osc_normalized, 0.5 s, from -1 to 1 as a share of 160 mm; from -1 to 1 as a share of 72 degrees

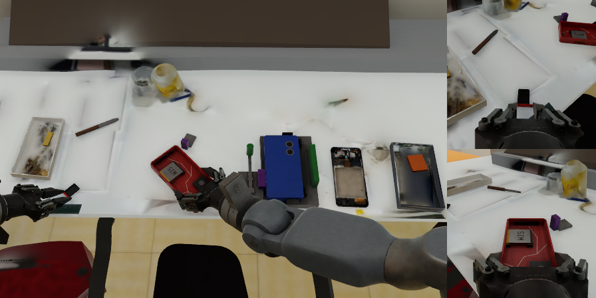R 642 104 9, 62 58 -53, 68 -73 0, 84. L 597 389 12, 53 -45 -71, -65 -76 0, 26. Camera 113 15 965, 54 0 -84, 1 -100 0

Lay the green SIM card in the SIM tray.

[0.000, 0.000, 0.000, 0.000, 0.000, 0.000, 0.18, 0.005, 0.010, 0.008, 0.003, 0.001, 0.003, 0.19]
